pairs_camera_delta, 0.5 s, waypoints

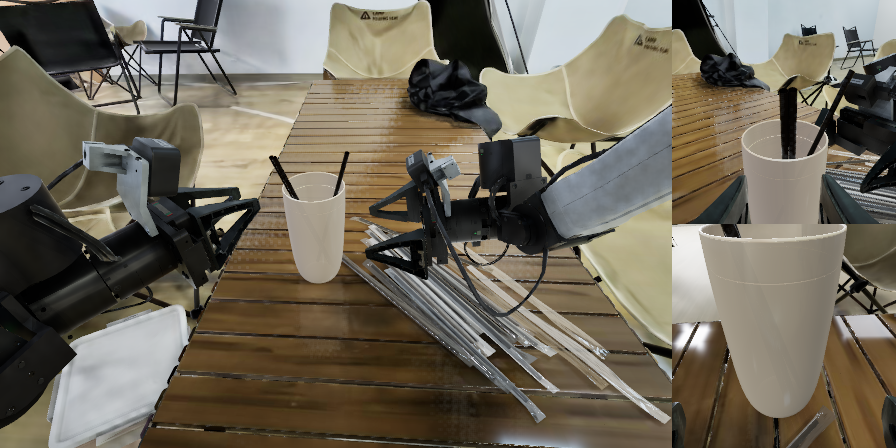R 59 8 495, -97 10 21, 12 -58 81, 98. L -108 -24 387, 69 -48 54, 72 37 -59, 36. Camera 387, -2 -81 -59

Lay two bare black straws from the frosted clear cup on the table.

R: position x=-62 y=+12 z=+13 rotation rx=+1.1 ry=-5.0 rz=+6.2 | L: position x=+36 y=-23 z=+18 rotation rx=-1.3 ry=-3.7 rz=-6.4 grip=-1
